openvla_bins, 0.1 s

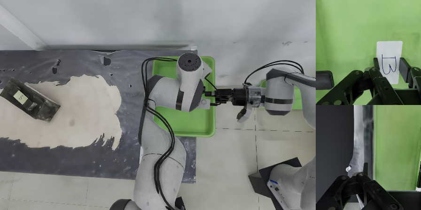R 208 -38 1003, -99 -3 13, -12 -25 -96, 64. L 133 -46 1021, 11 25 96, -99 -7 13, 36. Camera 999, -12 -25 -96

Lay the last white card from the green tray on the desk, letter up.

128 128 128 128 128 128 69 127 126 118 128 128 128 1
